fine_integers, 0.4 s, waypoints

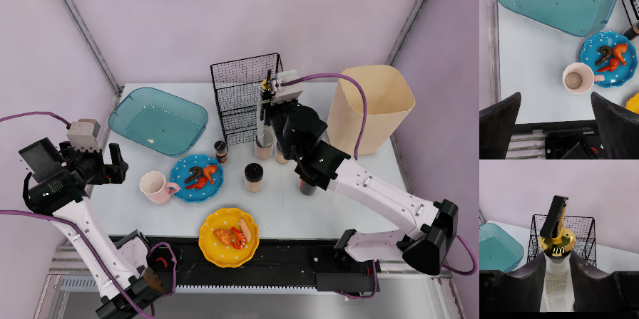R 319 -67 407, 96 26 10, 26 -96 3, 27. L 186 354 290, 81 -7 -58, -8 -100 1, 86. Camera -198 -23 943, 52 4 -86, 1 -100 -4
31887,-6729,40730,-19742,-3017,-21959,2653,18554,35378,28964,27529,-1036,14226,8560

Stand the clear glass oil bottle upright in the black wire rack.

34537,-3978,44816,-18117,-3362,-22409,0,18545,35369,28985,27499,-1036,14366,8560
